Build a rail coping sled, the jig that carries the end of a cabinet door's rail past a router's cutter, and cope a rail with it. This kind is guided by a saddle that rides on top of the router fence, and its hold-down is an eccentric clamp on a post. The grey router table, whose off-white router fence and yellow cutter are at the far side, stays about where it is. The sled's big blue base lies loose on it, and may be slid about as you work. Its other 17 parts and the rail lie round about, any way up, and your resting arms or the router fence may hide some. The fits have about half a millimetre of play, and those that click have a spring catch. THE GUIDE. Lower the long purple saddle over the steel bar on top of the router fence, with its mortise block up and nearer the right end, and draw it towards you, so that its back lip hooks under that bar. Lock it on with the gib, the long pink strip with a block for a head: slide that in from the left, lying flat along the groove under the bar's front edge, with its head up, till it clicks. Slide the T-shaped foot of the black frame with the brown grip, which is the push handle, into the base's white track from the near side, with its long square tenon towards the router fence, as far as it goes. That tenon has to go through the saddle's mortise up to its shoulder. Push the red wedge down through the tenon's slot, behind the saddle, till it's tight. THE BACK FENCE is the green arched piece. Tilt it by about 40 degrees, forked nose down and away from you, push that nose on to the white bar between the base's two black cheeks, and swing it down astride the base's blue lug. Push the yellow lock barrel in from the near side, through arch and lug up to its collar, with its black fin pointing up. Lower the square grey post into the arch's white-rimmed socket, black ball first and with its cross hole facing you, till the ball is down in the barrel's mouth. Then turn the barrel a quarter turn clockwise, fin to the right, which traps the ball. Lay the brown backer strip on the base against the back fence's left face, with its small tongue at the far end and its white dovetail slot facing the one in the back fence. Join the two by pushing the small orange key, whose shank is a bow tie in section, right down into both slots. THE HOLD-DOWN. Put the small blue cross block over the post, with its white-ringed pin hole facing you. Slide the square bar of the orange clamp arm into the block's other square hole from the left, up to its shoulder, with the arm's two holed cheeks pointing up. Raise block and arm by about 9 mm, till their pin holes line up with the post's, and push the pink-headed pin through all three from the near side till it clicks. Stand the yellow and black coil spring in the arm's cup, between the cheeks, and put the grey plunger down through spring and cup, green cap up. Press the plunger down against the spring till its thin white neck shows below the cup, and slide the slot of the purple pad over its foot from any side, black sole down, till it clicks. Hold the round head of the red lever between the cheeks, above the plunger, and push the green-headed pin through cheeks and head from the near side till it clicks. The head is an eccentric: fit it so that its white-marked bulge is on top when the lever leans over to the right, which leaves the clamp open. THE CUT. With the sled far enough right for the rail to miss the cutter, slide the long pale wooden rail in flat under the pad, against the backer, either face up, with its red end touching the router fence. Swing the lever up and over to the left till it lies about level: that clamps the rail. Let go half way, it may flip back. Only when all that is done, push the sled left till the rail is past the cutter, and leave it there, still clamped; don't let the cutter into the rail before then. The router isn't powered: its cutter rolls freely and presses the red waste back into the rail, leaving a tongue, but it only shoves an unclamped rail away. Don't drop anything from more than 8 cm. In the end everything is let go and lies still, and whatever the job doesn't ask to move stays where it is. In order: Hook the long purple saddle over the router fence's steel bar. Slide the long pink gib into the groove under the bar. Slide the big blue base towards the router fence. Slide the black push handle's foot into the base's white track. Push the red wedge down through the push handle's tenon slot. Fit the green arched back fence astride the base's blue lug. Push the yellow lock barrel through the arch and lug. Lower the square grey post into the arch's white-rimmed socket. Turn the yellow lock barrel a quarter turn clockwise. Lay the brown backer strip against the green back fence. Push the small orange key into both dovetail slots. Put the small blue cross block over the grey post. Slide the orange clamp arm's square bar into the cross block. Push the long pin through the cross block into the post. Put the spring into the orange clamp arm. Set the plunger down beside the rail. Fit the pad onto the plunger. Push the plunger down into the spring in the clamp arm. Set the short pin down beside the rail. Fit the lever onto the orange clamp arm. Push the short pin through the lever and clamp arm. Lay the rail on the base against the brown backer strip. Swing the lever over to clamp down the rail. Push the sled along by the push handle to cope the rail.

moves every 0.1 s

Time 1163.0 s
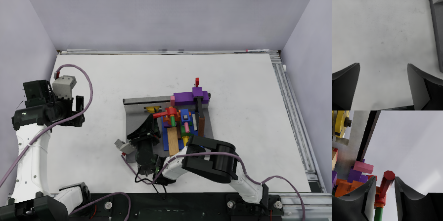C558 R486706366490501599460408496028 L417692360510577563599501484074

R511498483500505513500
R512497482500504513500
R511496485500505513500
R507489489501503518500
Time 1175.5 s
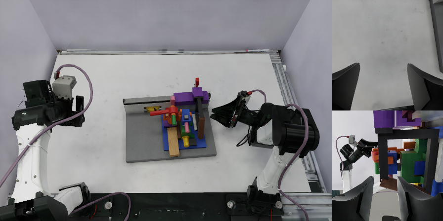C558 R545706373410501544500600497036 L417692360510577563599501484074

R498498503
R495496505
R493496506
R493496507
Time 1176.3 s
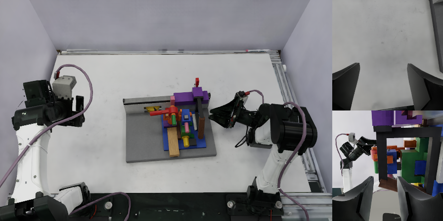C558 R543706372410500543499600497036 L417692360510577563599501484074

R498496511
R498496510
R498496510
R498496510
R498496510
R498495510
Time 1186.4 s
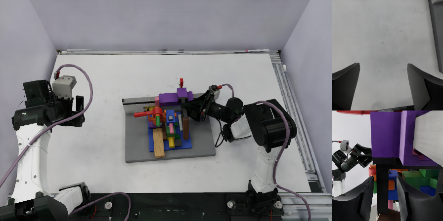C558 R516706379410500543500600501035 L417692360510577563599501484074

R526497498
R532497497
R524497495
R519497491500497500500
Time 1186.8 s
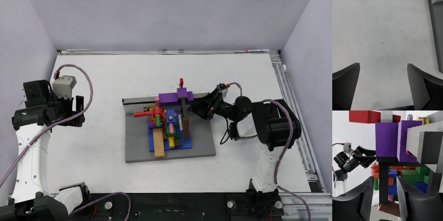C558 R524705381411499545500600502035 L417692360510577563599501484074

R515498488500496500500
R513497488503496498500
R510496490506498497500
R505494489512497494500
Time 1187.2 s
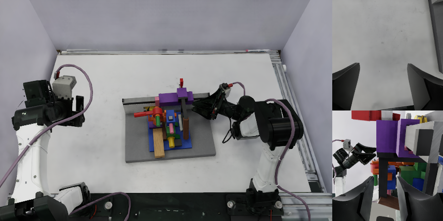C558 R527706381410499543501600504035 L417692360510577563599501484074

R502492489516497492500
R503490490521497490500
R503490490524498489500
R503492491525498488500
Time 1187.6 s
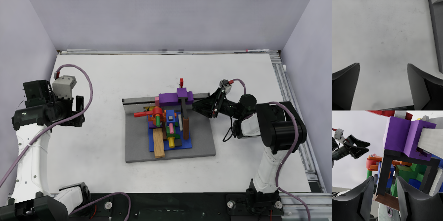C558 R527703379409499541509597524035 L417692360510577563599501484074

R503493492525498488500
R504494492526497488500
R504495492526497488500
R503495492526497488500
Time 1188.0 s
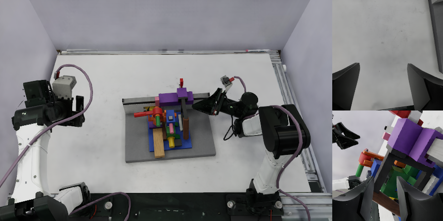C558 R527702378408499538518587547035 L417692360510577563599501484074

R503494493527498488500
R503493493527498488500
R503494493527497489500
R503495492527497489500
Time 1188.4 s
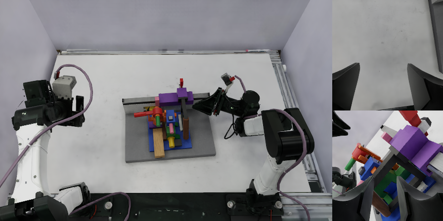C558 R527701378407499536526569568035 L417692360510577563599501484074

R502497491526497489500
R502497491526497489500
R502496490527497489500
R502498490526497489500
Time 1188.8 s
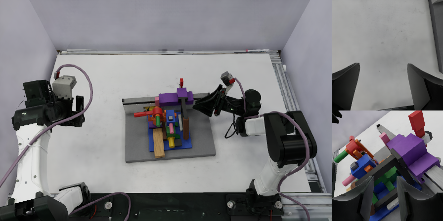C558 R528700378406498535530546584035 L417692360510577563599501484074

R502500489526497489500
R502502489525497489500
R502503487525497489500
R501504487524497490500
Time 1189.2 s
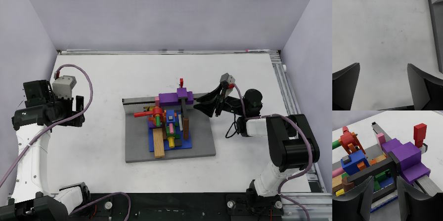C558 R528699379406499533532518593035 L417692360510577563599501484074

R501505486524496490500
R500505487517497493500
R500504487510497495500
R500503487503498497500
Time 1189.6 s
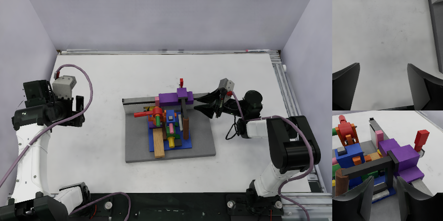C558 R528699378405499531531499595035 L417692360510577563599501484074

R500502488
R499503488
R499504488497498500500
R499504488497498500500
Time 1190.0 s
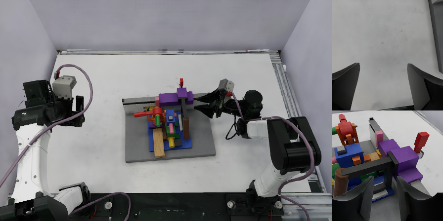C558 R528699378405499531531497595035 L417692360510577563599501484074

R500504488497498500500
R500504488497499500500
R500504488497499500500
R500504488497499500500
R500504488497499500500
R500504488497499500500
R500502490
R499499494
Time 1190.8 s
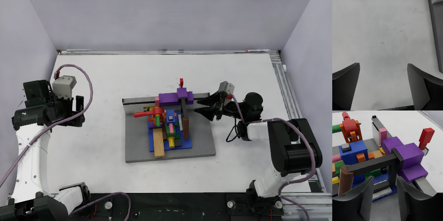C558 R529700376405500531531498595035 L417692360510577563599501484074

R499499497
R499501498
R500502498
R500502498
R500502498
R500502499
R500502499
R500502499
hold
R500502499
R500502498506499498500
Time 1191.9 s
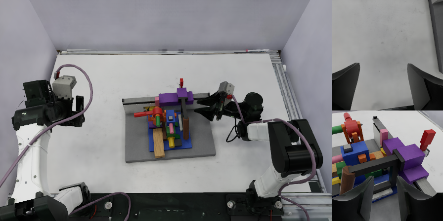C558 R528700375405500530530498595035 L417692360510577563599501484074

R500501498514498495500
R500501498521498493500
R500499499526498492500
R500499499528498491500
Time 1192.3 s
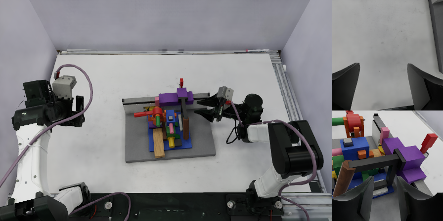C558 R528700374404501529528482594035 L417692360510577563599501484074

R500500499530497491500
R501500499531497491500
R501500499531497492500
R501500499531497492500
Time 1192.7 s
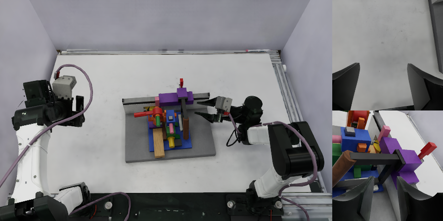C558 R529702374403501526523457587035 L417692360510577563599501484074

R500498500532497492500
R500499501532497492500
R500500500533498492500
R500500500533497493500
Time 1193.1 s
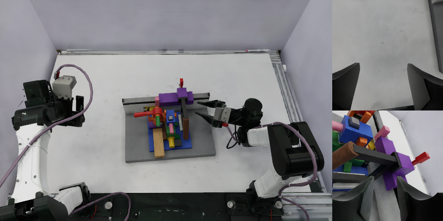C558 R529702373403502524517434573035 L417692360510577563599501484074

R500502500532497493500
R500503501532497493500
R500505500531498493500
R500505500530498493500
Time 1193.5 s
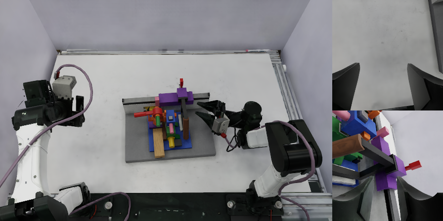C558 R529703373402501522511415552035 L417692360510577563599501484074

R500504500529498494500
R500504501527497494500
R500505500525498495500
R501505500523498495500
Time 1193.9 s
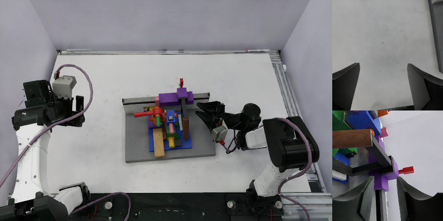C558 R529704373402502520505405531035 L417692360510577563599501484074

R501505500522498496500
R501504500520498496500
R501505500518498497500
R501504500516499497500
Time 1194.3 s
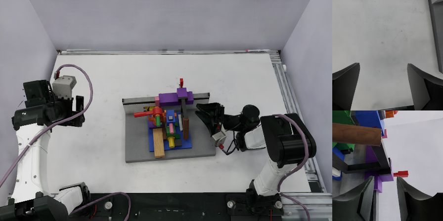C558 R529704372402501518501401514035 L417692360510577563599501484074

R501505500514499497500
R501505500512499498500
R501505501510500498500
R498506501506500499500
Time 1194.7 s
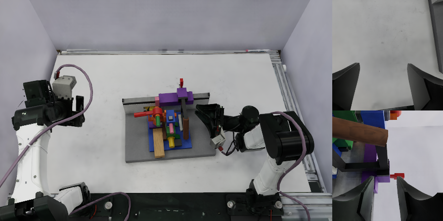C558 R528705372401501517499400504035 L417692360510577563599501484074

R495504502504500499500
R494504503
R494504504
R495504506
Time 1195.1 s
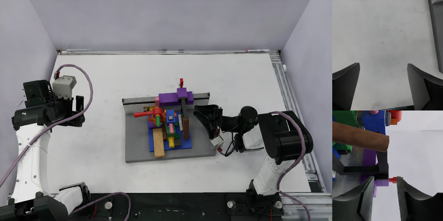C558 R527705371401501515499400501035 L417692360510577563599501484074

R495504507
R496504508
R498504508
R500504509500503500500
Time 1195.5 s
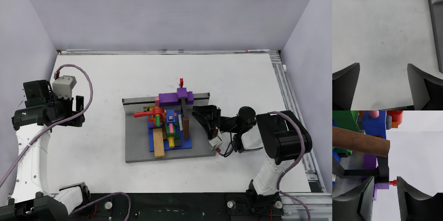C558 R525705371401502514499400501035 L417692360510577563599501484074

R501504509501503500500
R501503509
R501502508
R501501508
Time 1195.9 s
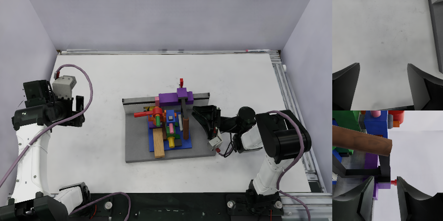C558 R525706371401502515499400501035 L417692360510577563599501484074

R501501508
R501501508
R501501508
R501501508
R501501508
R501501508
R501501508
R500499506
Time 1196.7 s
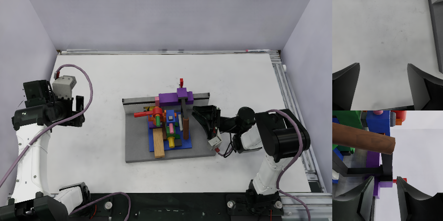C558 R526707372401502516498400502035 L417692360510577563599501484074

R500497505
R500496504
R500496504
R500496503
R500496503
R500497503
R500497503
R500497504
R500497503
R500497503
R500497504
R501497504
R502497504
R502497504
R501497504
R500497503
R500497503
R500497503
R501497503
R501497503
R501497503
R500497503
R500497503
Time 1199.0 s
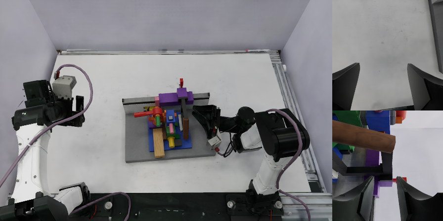C558 R526706372401502517498400501035 L417692360510577563599501484074

R500497503
R500498502
R500498502
R500498502
R501498502
R501498502
R500499502
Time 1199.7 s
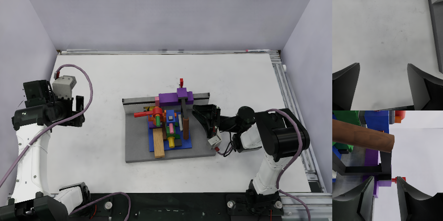C558 R526706373401502517499400501035 L417692360510577563599501484074

hold
hold
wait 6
R493499502
R486499504500500501500
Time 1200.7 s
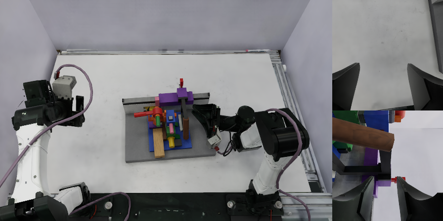C558 R525706373401501517499400500035 L417692360510577563599501484074

R486499504
R485500503
R487499503
R487498504
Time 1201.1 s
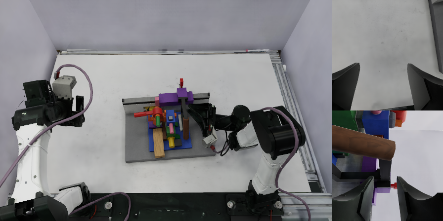C558 R521706374401501516499400498035 L417692360510577563599501484074

R490499503498501501500
R492501503497501501500
R492501503496501501500
R490500502497501501500
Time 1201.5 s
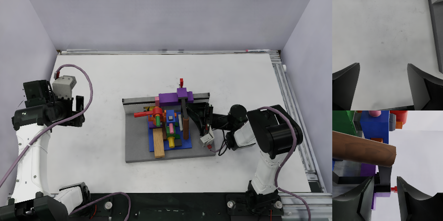C558 R518706375401501516499400498035 L417692360510577563599501484074

R491499501
R493500501
R494501502
R495501502
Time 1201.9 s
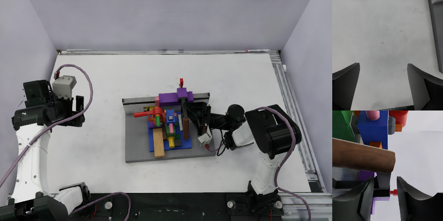C558 R517706375401501516499400498035 L417692360510577563599501484074

R495501501
R497500500
R498500500
R498500500
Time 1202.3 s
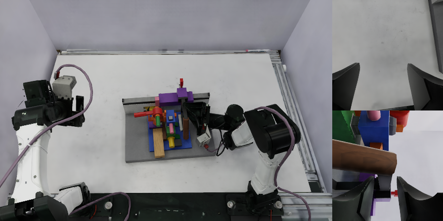C558 R516706376401501517499400498035 L417692360510577563599501484074

R498500500
R498500500
R498500500
R498500500
hold
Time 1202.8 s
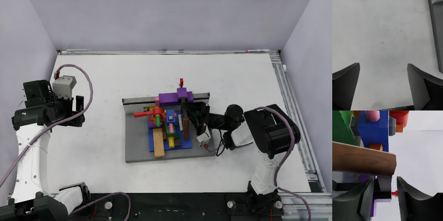C558 R516706376401501517499400500035 L417692360510577563599501484074

hold
hold
R500499500500500500464
R500499500500500500464
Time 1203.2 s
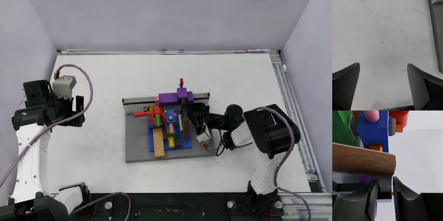C558 R516706376401500517500400501019 L417692360510577563599501484074

R500499500500500500477
R500500500500500500484
R500500499500500500484
R500500500500500500484
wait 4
R496500498500499500490
R492500496
R489499495500497500490
R489499495
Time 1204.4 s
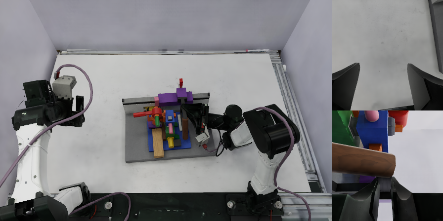C558 R515706376402500517500400501016 L417692360510577563599501484074

R487499494500496500490
R486499493501496500490
R484499491501495500490
R485499491501495500490
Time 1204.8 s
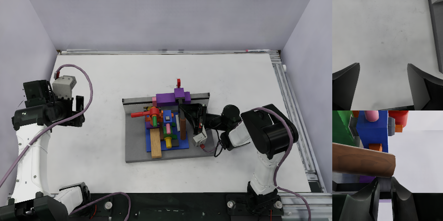C558 R512706375401500517500400501016 L417692360510577563599501484074

R485499490501494500490
R484499489501493500490
R482498487501493500490
R483498487501493500490
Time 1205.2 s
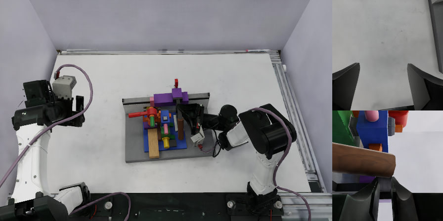C558 R510706375401500517500400501016 L417692360510577563599501484074

R482498487501493500490
R481498487501493500490
R484498487501493500490
R482498487501493500490
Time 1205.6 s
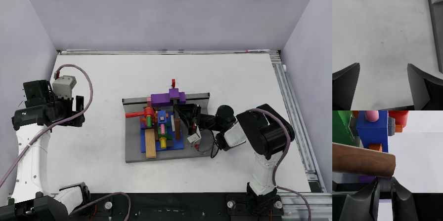C558 R507706375401501517500400501016 L417692360510577563599501484074

R482498487501493500490
R479498486501493500490
R478498486501493500490
R478498486501493500490
